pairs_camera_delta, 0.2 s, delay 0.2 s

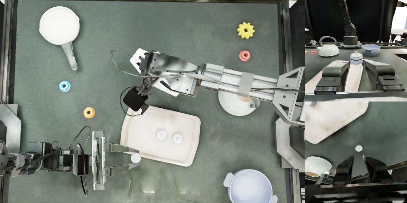R 28 -77 812, 8 1 100, -78 -62 7, 26. L -46 147 748, 100 -1 -5, 0 99 -11, 24. Camera 856, 3 -11 -99

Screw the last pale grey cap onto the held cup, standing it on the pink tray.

R: position x=-1 y=-3 z=+6 rotation rx=-6.0 ry=-6.0 rz=-7.8 grip=-5 | L: position x=+0 y=+0 z=+0 rotation rx=+0.1 ry=+0.0 rz=+0.0 grip=-9
